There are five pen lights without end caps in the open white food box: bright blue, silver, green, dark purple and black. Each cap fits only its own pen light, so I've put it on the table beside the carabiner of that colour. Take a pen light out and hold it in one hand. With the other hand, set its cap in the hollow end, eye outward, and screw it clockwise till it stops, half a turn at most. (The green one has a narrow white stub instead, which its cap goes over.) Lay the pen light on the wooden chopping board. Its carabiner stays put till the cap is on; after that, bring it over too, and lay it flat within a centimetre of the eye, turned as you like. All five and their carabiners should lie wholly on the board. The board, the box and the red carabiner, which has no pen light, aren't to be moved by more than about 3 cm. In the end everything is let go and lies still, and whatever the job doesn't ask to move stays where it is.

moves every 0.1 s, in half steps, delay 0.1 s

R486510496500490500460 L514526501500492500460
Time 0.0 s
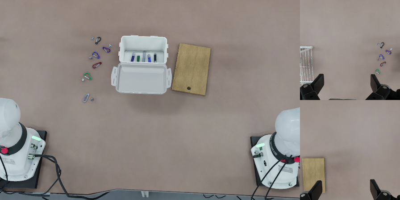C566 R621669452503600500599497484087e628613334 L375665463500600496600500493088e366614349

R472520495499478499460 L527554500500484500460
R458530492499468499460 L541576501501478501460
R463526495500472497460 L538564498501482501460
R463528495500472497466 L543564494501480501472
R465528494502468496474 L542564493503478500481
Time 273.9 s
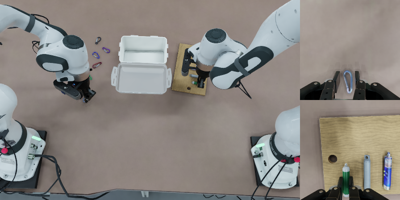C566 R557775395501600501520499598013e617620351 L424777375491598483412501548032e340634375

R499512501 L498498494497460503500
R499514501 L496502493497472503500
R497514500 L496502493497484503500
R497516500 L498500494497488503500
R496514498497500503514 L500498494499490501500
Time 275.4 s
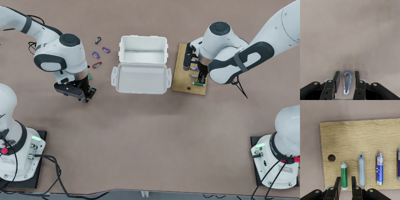C566 R559766399498600500521501598023e619618346 L424777374494598480405501532032e339634374

R574446560 Le491508505
R557464540 Le490508504
R556468542
R554466546
R562460558
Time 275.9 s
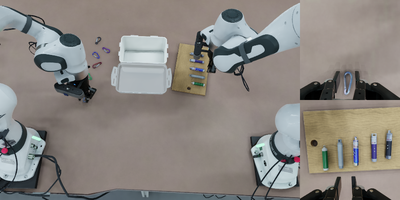C566 R570761409500600502521498598023e621615340 L424777374494598480405500532032e340634374

R547464547
R549462550
R551460551 L504500502
R559456557 L504500502
R547462544 L504500502
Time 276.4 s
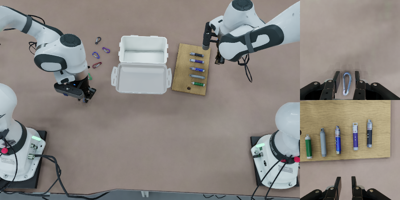C566 R580758419500600502521498598023e623615340 L423777374493598480405500532032e339634374

R548462545 L504500502
R548462548494498502500 L504500502
R555460556494498502500
R541466544494498502500
R542466548494496502500
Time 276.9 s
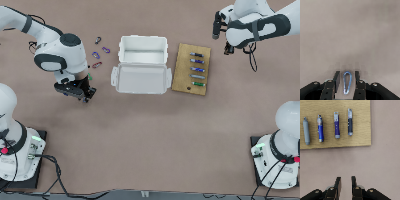C566 R590753429502600503522497598023e626615341 L424777374494598480405501532032e339634374

R544468549493496504500
R550468560493494504500 Le494506502
R537476548493494504500 Le494504502
R541478552494494505500
R541480555493494504500
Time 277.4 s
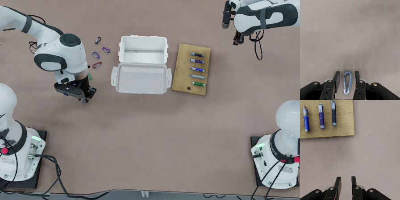C566 R599748438502600503522497597023e628616342 L424777374494598480405501532032e338635375

R545480557493494504500
R535482546493494504500
R530486543493494504500
R526488536494492502500
R525488534494492502500
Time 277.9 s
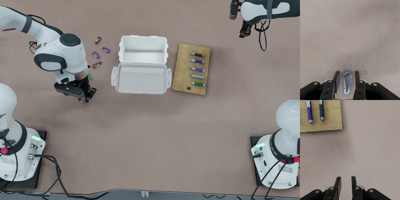C566 R606745446501600502523497597023e631617346 L424777374494598480405501532032e337636375

R520488528494492502500
R518488524494492502500
R516490521494492502500
R516490521494492502500
R514490519494492502500
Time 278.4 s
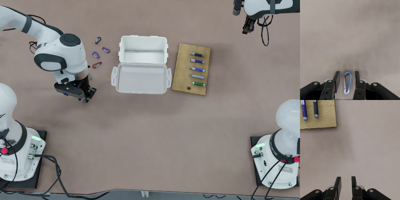C566 R609744449501600503523497597023e633618348 L424777374494598480405501532032e337636375

R516490521494492502500
R516490518494492502500
R513492515494494502500
R509494510494494502500 Le493506504
R504496507494492502500 Le493506504
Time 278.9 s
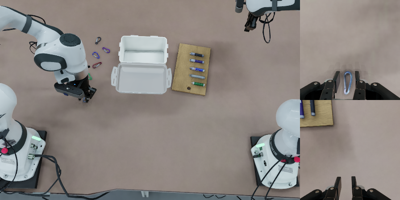C566 R612743452501600502523497597023e634618349 L424777374494598480405500532032e337636375

R502496506494492502500
R501496504494492502500
R502496506496494501500
R498498504
R497498503
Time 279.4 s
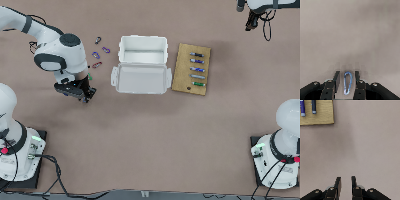C566 R612742452501600500520500598023e634619350 L424777374494598480405501532032e336637375

R494500500
R496500498
hold
hold
hold
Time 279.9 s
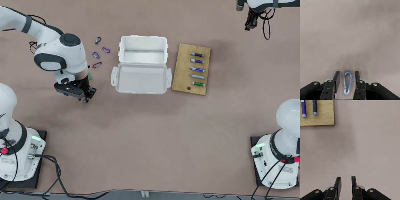C566 R611743453500600500519500598023e635619351 L424777374494598480405501532032e336637375

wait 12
L501504501
L501506504
L501508504
L503512503
L501512501
L501512499
L503512497
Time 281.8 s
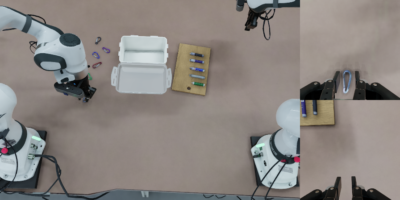C566 R612743452500600500520500598023e635619351 L423777375494598481405500532032e336637376

L506512498
L506512498
L507510496
L509508498
L507506499
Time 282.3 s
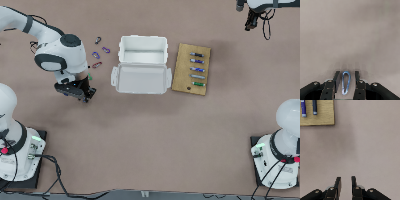C566 R612743452500600500520500598023e635619351 L423778375493598481405500532032e337637376

L507506499500498497494
L507506499500498497494
L506506498500498497492
L506504498
L501502499500500500495
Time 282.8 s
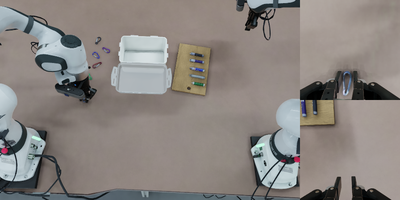C566 R612742452501600500520500598023e635619350 L424779375494598481405500532024e338637377

hold
L501500499500500500494e494506502
Le494506502
L501500499500500500491
L500500497500500500494
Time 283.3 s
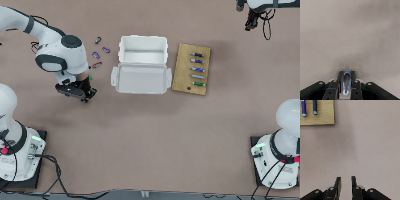C566 R612742452501600500520500598023e635619350 L424779375494598481405500531018e338638377

L500500497499500499482
L500500497499500499483
L508456501500496500483
L518412503500490500490
L538376509501474501490
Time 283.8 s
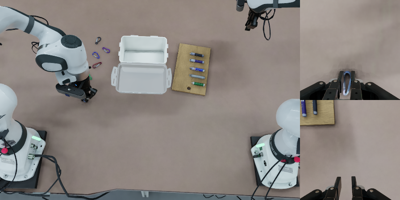C566 R612742452501600500520500598023e635619350 L426776375495598482405501530018e337637376

L546362516504460504490
L551364519504452504490
L557368516502448506490
L568378517501448507490
L575384519501448507490
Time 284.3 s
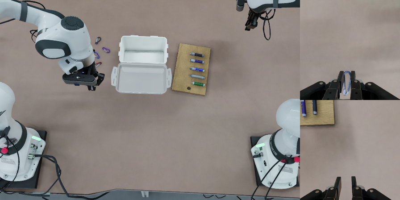C566 R612742452501600500520500598023e635619350 L440752379501599485400502503018e334632370

L577408520500452506490
L575430519499458508490
L574446517501462510490
L577462520501464513490
L581474525502464511490e610454485
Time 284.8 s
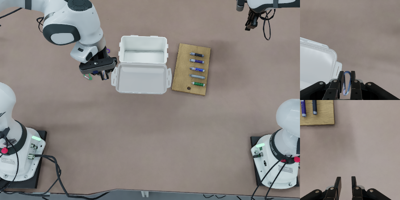C566 R612742452501600500520500598023e635619350 L456737383508599485403504475018e342630370

L585482529503466513490e616456483
L589486531504464510490
L594488531504464507490
L594488534504464504490
L566488527504474504490
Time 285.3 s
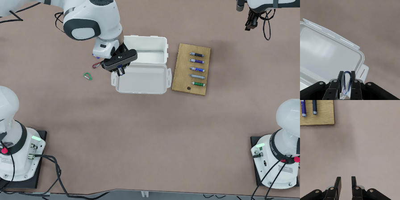C566 R612742452501600500520500598023e635619350 L473737387508599486411501454018e357628373

L566486527504474504490
L571482528503470503490
L583482531504466502490
L564480524503474500490
L570478521503474500490
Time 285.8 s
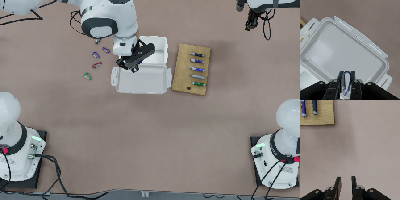C566 R612742452501600500520500598023e635619350 L487738392509599489420501440018e371629374

L574476523500470500490
L585476526500466500490
L567476518499474499490
L574476514497474497490
L580480515495472497490
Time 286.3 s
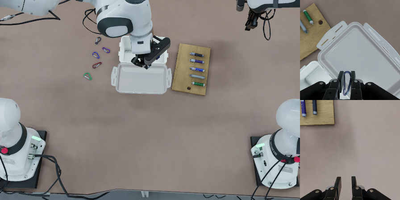C566 R612742452501600500520500598023e635619350 L499738396510599494432502427017e382632375

L592482520493468495490
L576484513492476497490
L579494513492476497490
L580500518492474497490
L589502525493470495490
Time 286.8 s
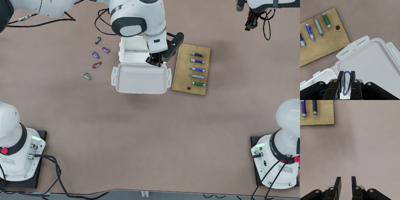C566 R612742452501600500520500598023e635619350 L512739399513599494446503416017e393637376

L596510527495468497490
L600518529495466497490
L600524529495466497490
L596532530496466496490
L590536532496466496490
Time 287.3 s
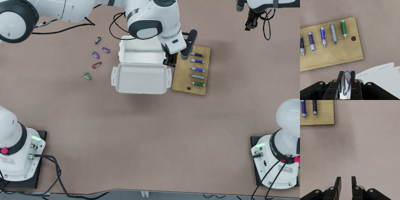C566 R612742452501600500520500598023e635619350 L528746402516599495465501406017e405647378

L586538534496466496490
L572546530498476494490
L559556528498484494490
L548554524499492493490
L537550521499496493490
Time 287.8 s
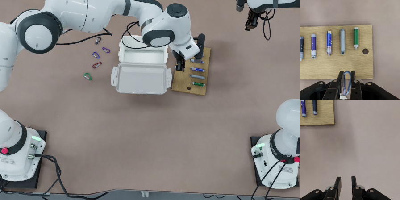C566 R612742452501600500520500598023e635619350 L538761405516599496479499402017e415660378

L529538520499498493490
L524518518500498494490
L522506518502498493490e512512495
L522498518502498493490
L520492517502500493490
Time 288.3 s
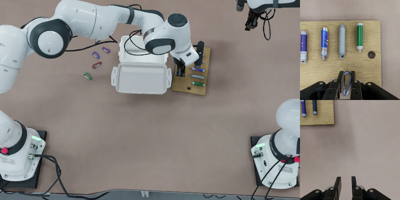C566 R612742452501600500520500598023e635619350 L539773406516599496480499402017e418667379

L521488511500500494490
L521482511499500493490
L522482510499498493490
L522484513499498493490
L522482513499498493490
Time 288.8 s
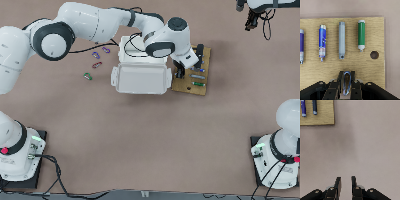C566 R612742452501600500520500598023e635619350 L539776406516599497480500402017e420669378

L523482511499498493490
L523480511499500493490
L523480511499500493490
L521480511499500493490
L521480511499500493490
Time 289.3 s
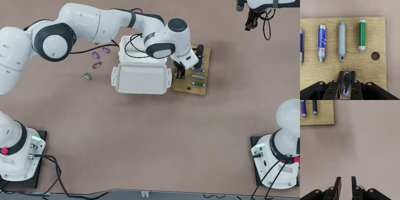C566 R612742452501600500520500598023e635619350 L539777406516599497480500402017e420670378

L521480511499500493490
L521480511499500493490
L519480512499500493490
L516480509
L511482506
L507484502
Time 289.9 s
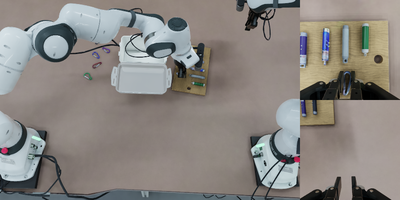C566 R612742452501600500520500598023e635619350 L541776408519598497481501402017e420670378

L503488497
L499492493
L498496491
L496496493
L496498496
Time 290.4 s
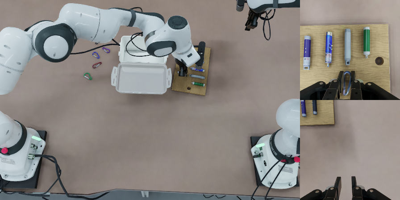C566 R612742452501600500520500598023e635619350 L542774407520598497480501402017e420670378

L495498497
L495498497
L494498500
L494498500
L494498500
L494498500
L494498500
L494498500
L494498500
L494498500
L494498500
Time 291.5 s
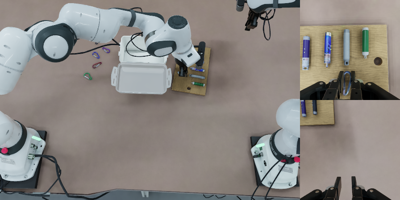C566 R612743452501600500520500598023e635619350 L542774407520598496480500402017e420670378

L496500498
hold
hold
hold
hold
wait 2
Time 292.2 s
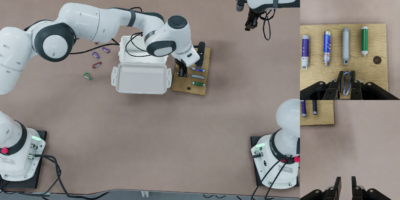C566 R612743452501600500520500598023e635619350 L541774407519598496480500402017e420670378

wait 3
L507502502
L511504501
L515506502
L518508503
L523510501
L525512502
L525512502
L524512503
L524512506
L522512507
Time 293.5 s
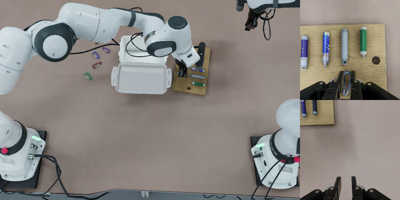C566 R612743452501600500520500598023e635619350 L542774406519598496479500402017e421670378

L522510510
L519504515
L516496521
L507492520
L502492514
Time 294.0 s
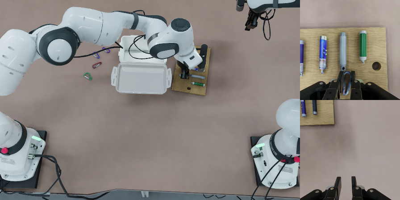C566 R612742452501600500520500598023e635619350 L545777406519598496480500402017e423673377

L498492507
L499492501
L497494497
L497496497
L496496496
L496496496
L497496497
L496496498
L496496498
L496496498
L495496497
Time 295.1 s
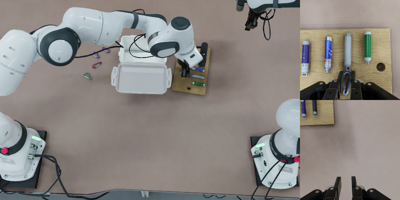C566 R612742452501600500520500598023e635619350 L545776407520598496480500402017e423674377

L495498497
L495500497
L495502497
L496502498
L496502501
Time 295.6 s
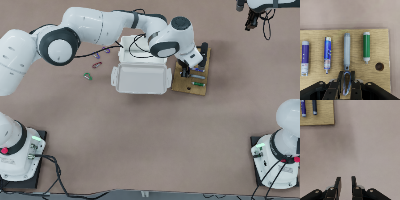C566 R612743452501600500520500598023e635619350 L545776407519598496479500402017e423673377

L497500503
L497500503
L497500503
hold
hold
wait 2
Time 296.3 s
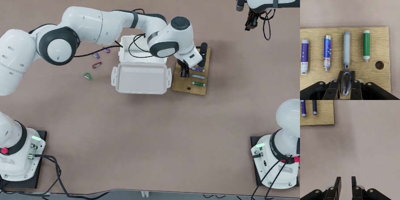C566 R612743452501600500520500598023e635619350 L544776407519598496480500402017e423673377

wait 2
L506500500
L510500499
L510500499
L510500499
L510500499
L510500499
L510500499
L508500501
L508500501
L508500503
L505502503
L503504503
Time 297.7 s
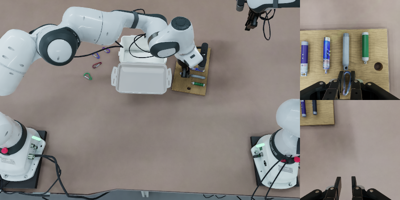C566 R612743452501600500520500598023e635619350 L545775407519598496479500402017e423673377

L500506503
L500506503
L500506503
L501506501
hold
hold
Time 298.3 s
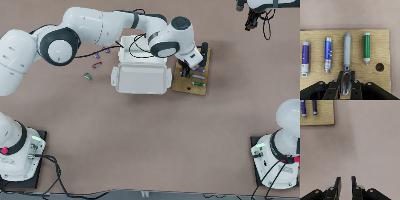C566 R612743452500600500520500598023e635619350 L545776407520598496480500402017e423674376

hold
hold
hold
hold
hold
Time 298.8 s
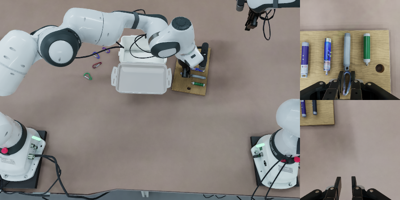C566 R612743452500600500520500598023e635619350 L545776407519598496480500402017e423674376

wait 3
L497502500
L497504500
L497506500
L499506499
L499506499
L500506497
L500506497500500500514
L500506497500500500511
L501504499500500500511
hold
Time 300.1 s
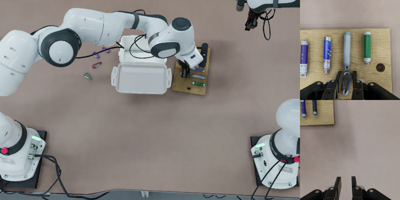C566 R612743452500600500520500598023e635619350 L545777407519598496480500402029e424674376

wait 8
L501502501
hold
L499484501
L497468500
L497422500
L496376498
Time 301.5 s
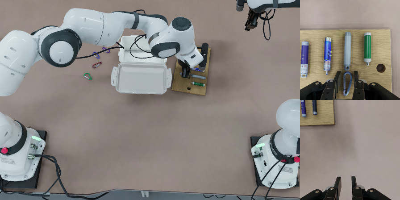C566 R612743452500600500520500598023e635619350 L546775407520598497480501402028e423672376

L489340496
L479320494
L439338495498502504515
L403366493497506505515
L373422489498508507515
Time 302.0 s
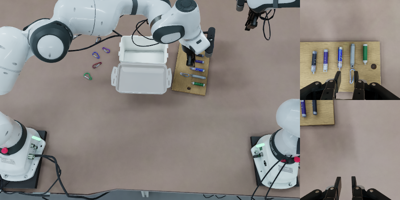C566 R612743452500600500520500598023e635619350 L547747409521598498481503402041e419661375

L355464484498510510500
L348492479498512510500
L381502474498512507500
L385502473498512504500
L385498473501512504500
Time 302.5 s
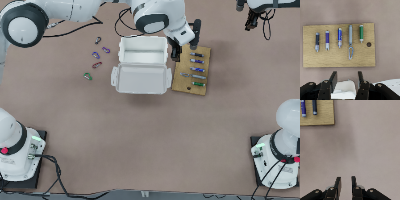C566 R612743452500600500520500598023e635619350 L528743411517599497477501403043e406648377

L377496476501514504500
L392494478501512504500
L386492480501510504500
L382494479501510504500
L372496477501512504500
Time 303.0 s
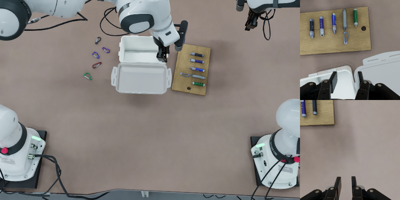C566 R612743452500600500520500598023e635619350 L515743410515599497473501404043e396640377

L389496478501510504500e436428458
L384498480502510506500e436428449
L379498481505510506500
L369498479505510506500
L386498480504508504500
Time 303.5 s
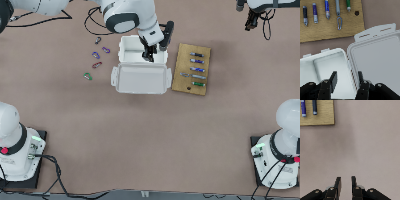C566 R612743452500600500520500598023e635619350 L500743410514599497468501405043e387632374

L381500483504508507500
L376504481504510507500
L368504481504510507500
L388506482504508507500
L382508484504508507500
